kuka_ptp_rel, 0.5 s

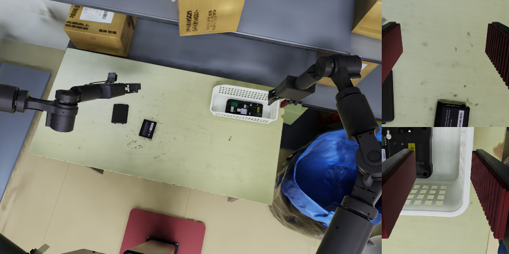R joints 6 48 -22 -40 127 71 13, 653 -369 128, 8 11 -99, 4 -99 -10, 41. L joints -16 38 13 -112 -66 58 -107, 581 183 182, 51 -18 -84, 8 -96 26, 61. Camera 149 -137 1238, 29 6 -95, 21 -98 0

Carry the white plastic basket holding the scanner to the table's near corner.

R: PTP_REL {A1 -0.22, A2 -1.07, A3 0.30, A4 0.42, A5 0.57, A6 0.68, A7 -1.37}
L: GRIP(62.4)
